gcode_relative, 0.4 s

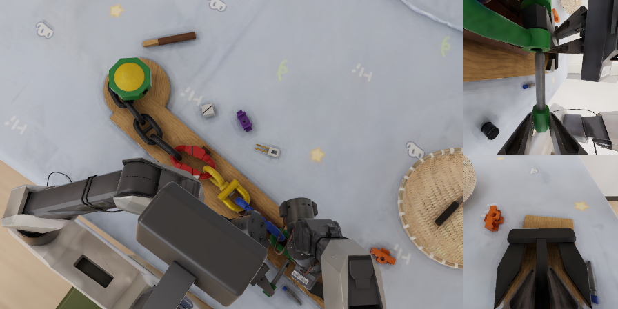R 245 -222 46, -2 -41 -91, -100 -1 2, 14. L 143 -149 60, -20 -85 -48, 1 -49 87, 20. Camera 167 -38 1190, 15 11 -98, 58 -82 0

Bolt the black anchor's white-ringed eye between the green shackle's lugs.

T1 G91 G1 X-1.3 Y-0.5 Z0.1 A0.3 B-0.6 C-1.3 S0.0
T2 G91 G1 X-0.9 Y1.6 Z-0.9 A0.7 B0.5 C0.1 S0.0
